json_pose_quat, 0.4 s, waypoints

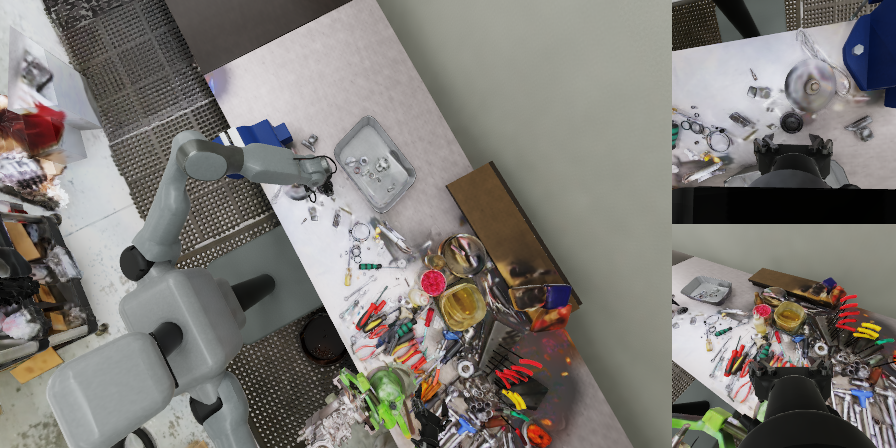R 538 -578 260, 51 26 -82, 48 -88 2, 89. L 576 246 62, 13 -2 -99, 10 99 -1, 87. Camera 482 -3 1325, 4 6 -100, 88 -47 0
{"right": {"position": [0.538, -0.578, 0.260], "rotation": [0.066, -0.925, -0.238, -0.290], "gripper": 0.089}, "left": {"position": [0.576, 0.246, 0.062], "rotation": [0.064, 0.052, 0.997, -0.008], "gripper": 0.087}}

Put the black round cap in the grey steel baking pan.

{"left": {"position": [0.561, 0.251, 0.040], "rotation": [0.053, 0.049, 0.997, -0.005], "gripper": 0.089}}
